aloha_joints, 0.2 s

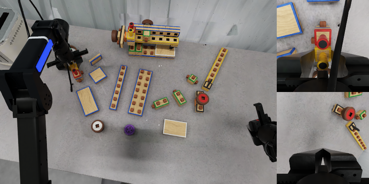R joints -25 74 46 -38 -11 45, 273 -351 182, 42 0 -91, 85 35 39, 0. L joints 7 155 138 -71 1 -21, 507 318 53, -1 -1 -100, -47 88 0, 31. Camera 134 1 757, 37 3 -93, 8 -100 0
[0.127, 2.697, 2.415, -1.246, 0.014, -0.365, 0.33, -0.443, 1.283, 0.802, -0.659, -0.183, 0.793, 0.00]

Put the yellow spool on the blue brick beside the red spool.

[0.128, 2.696, 2.399, -1.230, 0.015, -0.364, 0.00, -0.443, 1.283, 0.802, -0.659, -0.183, 0.793, 0.00]
